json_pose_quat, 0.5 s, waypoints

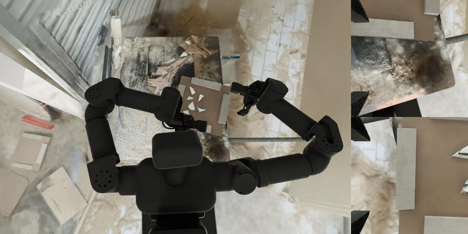R 398 -362 65, 4 17 -98, 97 -25 0, 108. L 223 -84 94, -9 -34 -94, -97 24 1, 108. Camera -17 -7 1164, 30 0 -95, -2 -100 -1
{"right": {"position": [0.398, -0.362, 0.065], "rotation": [0.055, -0.787, -0.611, -0.068], "gripper": 0.108}, "left": {"position": [0.223, -0.084, 0.094], "rotation": [0.142, 0.606, -0.776, 0.107], "gripper": 0.108}}

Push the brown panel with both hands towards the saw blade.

{"done": true}
